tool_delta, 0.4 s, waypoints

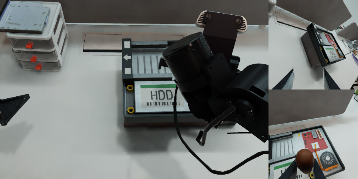R 153 389 348, 24 47 85, 96 -2 -26, 23. L -242 488 308, 64 29 71, 65 -69 -31, 44. Camera 701, 1 82 57, 100 -2 0

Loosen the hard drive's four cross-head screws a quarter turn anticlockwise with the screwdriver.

R498505502500500500477 L500500500500500500501
